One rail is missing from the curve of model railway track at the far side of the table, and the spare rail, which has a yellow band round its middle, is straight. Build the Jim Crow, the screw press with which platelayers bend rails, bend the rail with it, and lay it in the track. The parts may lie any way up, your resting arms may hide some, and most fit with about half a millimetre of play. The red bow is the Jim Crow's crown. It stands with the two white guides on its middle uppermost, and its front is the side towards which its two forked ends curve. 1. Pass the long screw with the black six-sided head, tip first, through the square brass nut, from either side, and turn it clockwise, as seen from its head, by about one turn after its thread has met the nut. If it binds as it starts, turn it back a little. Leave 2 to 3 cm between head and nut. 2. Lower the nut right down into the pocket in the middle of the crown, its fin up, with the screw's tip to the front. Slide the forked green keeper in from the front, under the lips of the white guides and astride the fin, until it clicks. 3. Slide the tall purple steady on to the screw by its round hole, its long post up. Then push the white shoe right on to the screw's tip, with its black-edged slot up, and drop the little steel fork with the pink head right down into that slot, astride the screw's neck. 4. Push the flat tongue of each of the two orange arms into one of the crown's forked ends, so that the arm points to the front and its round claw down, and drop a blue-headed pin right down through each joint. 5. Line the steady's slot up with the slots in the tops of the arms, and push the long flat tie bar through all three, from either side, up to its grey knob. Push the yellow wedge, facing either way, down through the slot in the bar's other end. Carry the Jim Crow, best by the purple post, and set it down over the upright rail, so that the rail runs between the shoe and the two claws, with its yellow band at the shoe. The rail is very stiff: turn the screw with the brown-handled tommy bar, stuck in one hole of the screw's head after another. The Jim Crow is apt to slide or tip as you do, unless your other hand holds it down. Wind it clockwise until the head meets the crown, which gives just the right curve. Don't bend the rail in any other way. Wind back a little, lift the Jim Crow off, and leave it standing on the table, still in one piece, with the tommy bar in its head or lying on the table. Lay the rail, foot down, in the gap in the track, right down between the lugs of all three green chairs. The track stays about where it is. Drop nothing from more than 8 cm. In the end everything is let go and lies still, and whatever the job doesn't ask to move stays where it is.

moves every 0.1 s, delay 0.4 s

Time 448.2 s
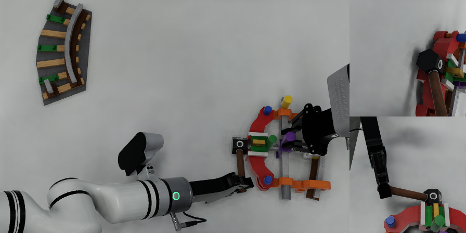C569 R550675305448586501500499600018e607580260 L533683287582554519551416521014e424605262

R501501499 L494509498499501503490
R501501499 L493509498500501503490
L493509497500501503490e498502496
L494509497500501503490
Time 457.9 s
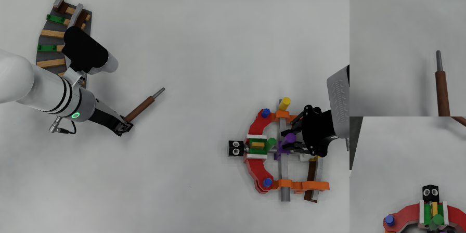C569 R550675305448586500499500600018e607580260 L476688318538592510566481427012e415587273

L498508499501506503490
L500507499
L500507500
L500507499
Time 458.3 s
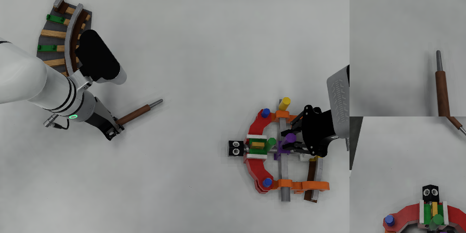C569 R550675305448586500499500600018e607580260 L471691318528596509552493415013e418586275

L501507499
L501508499
L501505498
L502502498
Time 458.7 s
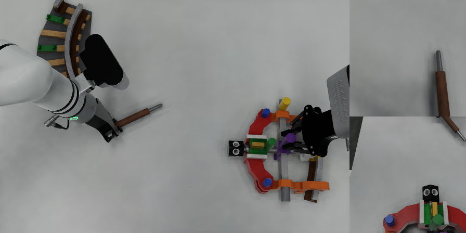C569 R550675305448586500499500600018e607580260 L470694319526596509549495413013e420587275

hold
hold
hold
hold
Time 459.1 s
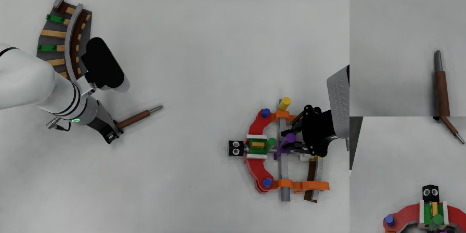C569 R550675305448586500499500600018e607580260 L471696319526596509549495413013e421589275

R500494500 L500500499500500500514
R500488500 L500500500500500500512
R500480501 L500500500500500500509
R500475502
R491475508
R484479512
